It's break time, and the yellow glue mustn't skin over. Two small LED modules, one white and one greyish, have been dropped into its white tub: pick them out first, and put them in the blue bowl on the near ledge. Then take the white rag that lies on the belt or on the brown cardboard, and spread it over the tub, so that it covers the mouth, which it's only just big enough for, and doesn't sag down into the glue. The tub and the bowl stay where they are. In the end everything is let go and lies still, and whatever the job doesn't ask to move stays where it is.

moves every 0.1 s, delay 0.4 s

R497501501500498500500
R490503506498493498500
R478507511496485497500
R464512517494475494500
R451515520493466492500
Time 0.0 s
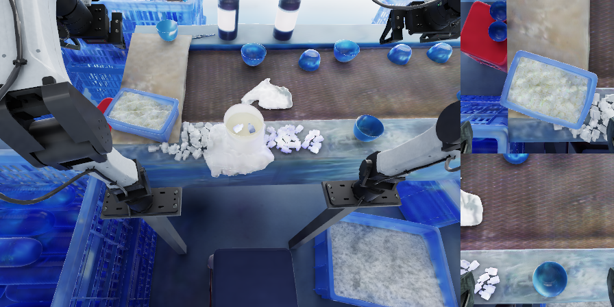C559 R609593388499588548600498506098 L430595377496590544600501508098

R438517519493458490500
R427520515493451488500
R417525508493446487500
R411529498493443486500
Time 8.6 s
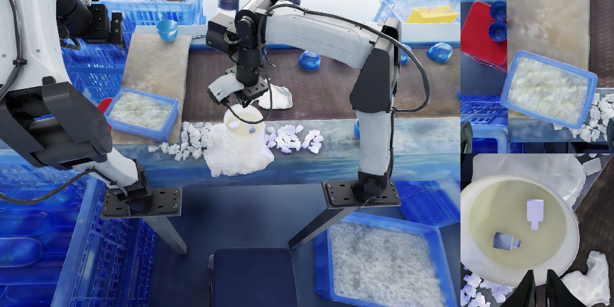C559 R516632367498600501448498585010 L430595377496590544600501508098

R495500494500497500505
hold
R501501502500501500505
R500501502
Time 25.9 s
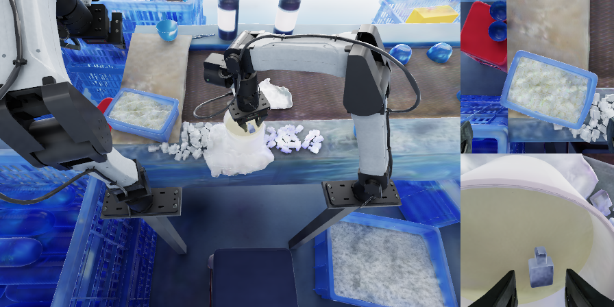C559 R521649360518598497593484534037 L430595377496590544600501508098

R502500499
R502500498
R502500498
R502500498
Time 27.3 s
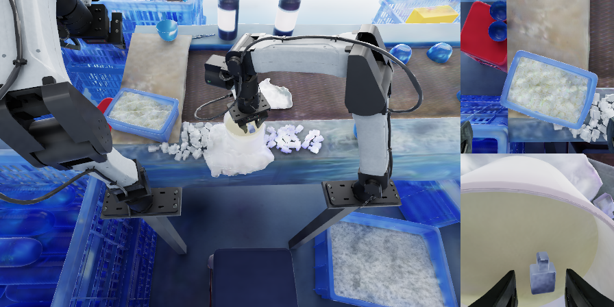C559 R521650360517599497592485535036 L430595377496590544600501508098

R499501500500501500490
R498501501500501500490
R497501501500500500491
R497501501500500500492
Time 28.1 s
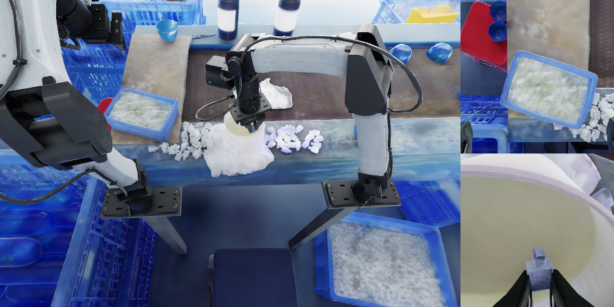C559 R522650359518598496592485536016 L430595377496590544600501508098

R497501501
R497501501
R498501502
R498501502
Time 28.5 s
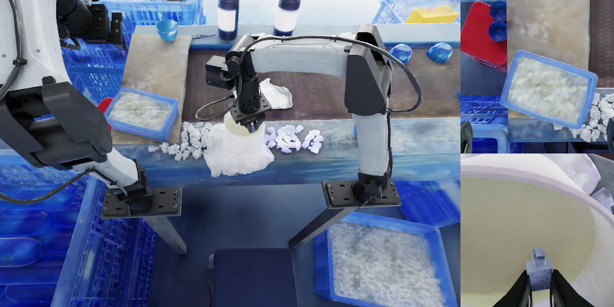C559 R522650359518598495592484536016 L430595377496590544600501508098

R498501502
R498501501
R498501501
R497501501
R498501501
R498501501
R498501501
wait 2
R496483501502500502500
R493465502503500505500
R500449509505504507500
R515439511505507506500
R534450516503511502500
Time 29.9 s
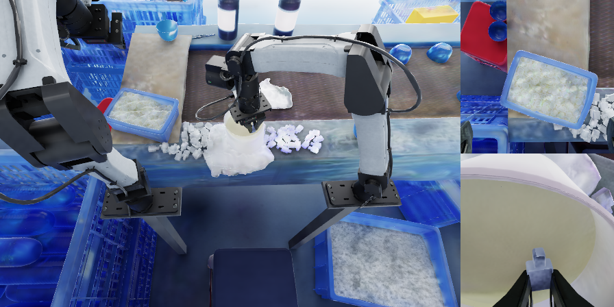C559 R522650359517598496592485535017 L430595377496590544600501508098

R544459521502514501500
R547470523501515500500
R537479512500511498500
R535486510499510497500
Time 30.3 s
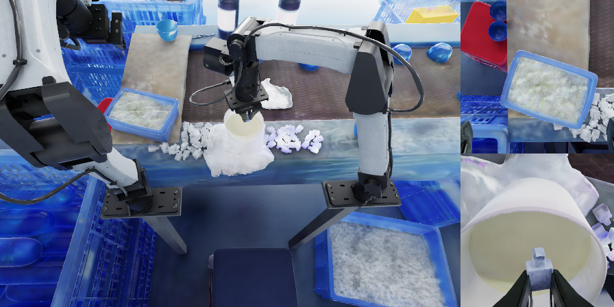C559 R518641364509600500595492532017 L430595377496590544600501508098

R535489512499511497500
R540490518499513497500
R535490514500511497500
R535490512500511497500
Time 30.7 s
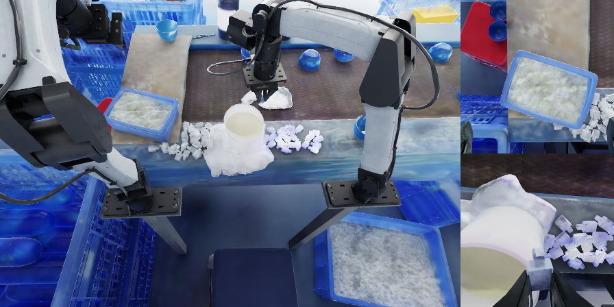C559 R528635375506600500599494516016 L430595377496590544600501508098

R536491511500511497500
R541492515500513497500
R535491511500511498500
R537492507501511498500
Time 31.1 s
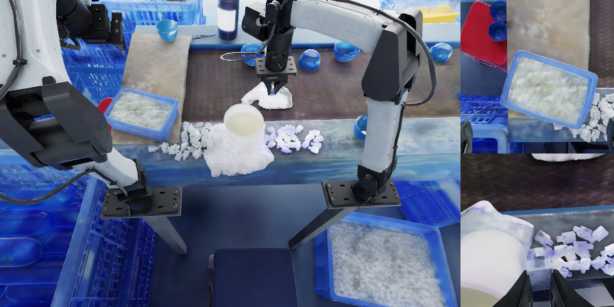C559 R538635384507600499600493502016 L430595377496590544600501508098

R539493503501512498500
R545493503501513498500
R536489503502511499500
R538489500503511500500
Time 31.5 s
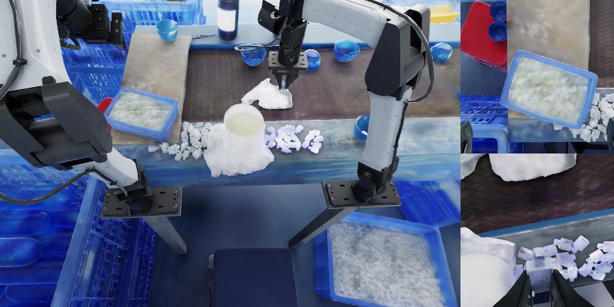C559 R546637390507600497599492491016 L430595377496590544600501508098

R540491495503511500500
R546493492502513499500
R536491494502511500500
R535492493502511500500
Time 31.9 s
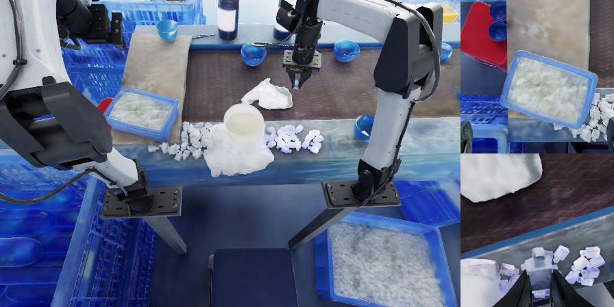C559 R558639394508600495597491478016 L430595377496590544600501508098

R536494490502511500500
R542496486502513500500
R533493488502510500500
R532493486502510500500
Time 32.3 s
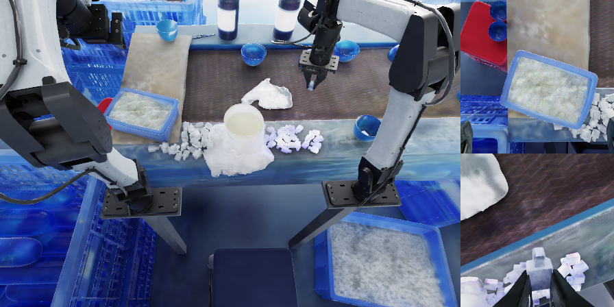C559 R571640395506600495593492464016 L430595377496590544600501508098

R533494483502510500500
R539496477502513500500
R532493481502510500500
R528493479503510501500
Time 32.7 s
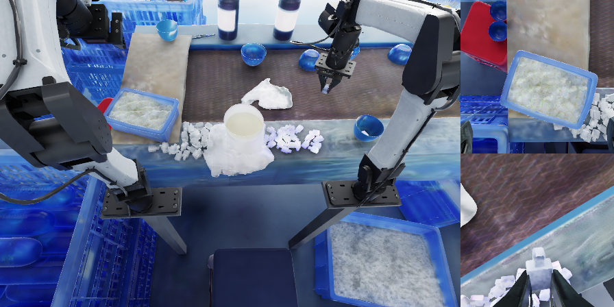C559 R582642393506600495588493453016 L430595377496590544600501508098

R528495476503510501500
R534498469502512501500
R527495476502509500500
R524495476502508501500
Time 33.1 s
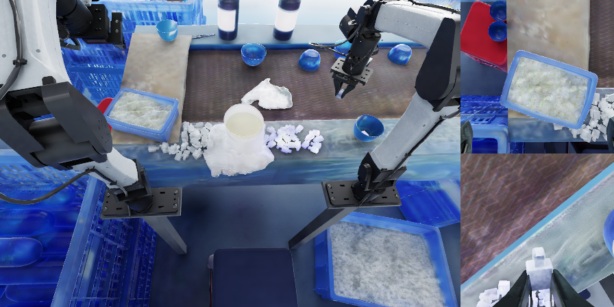C559 R594643390505600496580494441016 L430595377496590544600501508098

R524497473502508501500
R530499466501510501500
R523497472501508500500
R520502474502507501500
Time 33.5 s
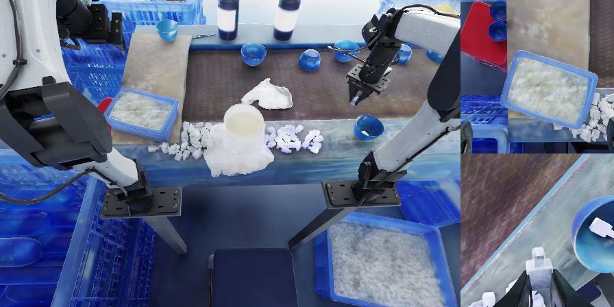C559 R603645384503600497572496431016 L430595377496590544600501508098

R520508474502507501500
R516516476501505501500
R509519484
R500521493
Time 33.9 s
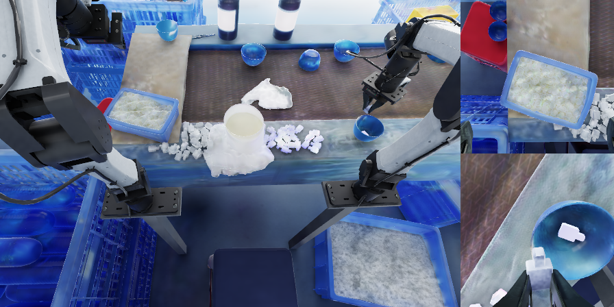C559 R613646377502600499563498422016 L430595377496590544600501508098

R499522496
R499524497
R498526497
R498517497500499500514
